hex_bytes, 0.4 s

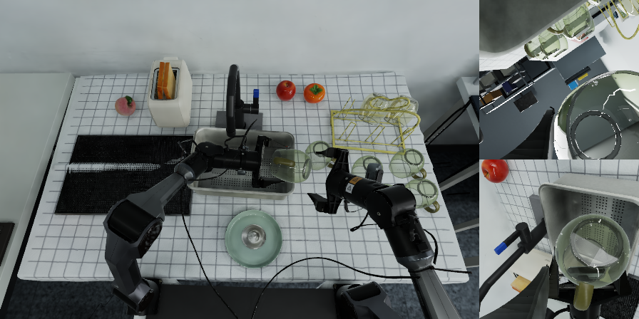R 180 654 262, -35 75 56, -16 54 -83, 99. L 103 729 327, 96 26 1, 14 -54 83, 87. Camera 937, -2 91 42, 100 2 0

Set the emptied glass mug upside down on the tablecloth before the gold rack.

7F87F79677EF8048070008068067FA7FC80380489F
